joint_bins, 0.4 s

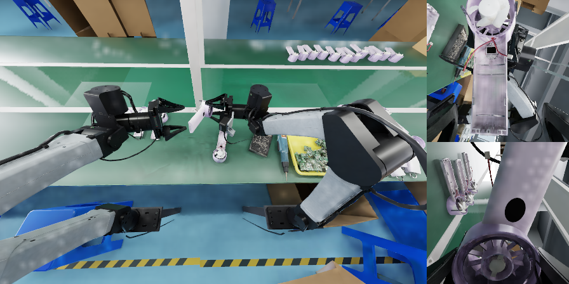R joints 24 115 61 46 -58 -94, 387 17 177, 14 99 -6, 4 6 100, 64. L joints -9 77 42 11 65 -87, 304 110 225, 25 -95 -18, 36 -8 93, 76. Camera 51 12 545, 46 -2 -89, -1 -100 2

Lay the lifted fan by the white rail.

128 128 128 127 128 128 155 127 127 128 128 127 126 198
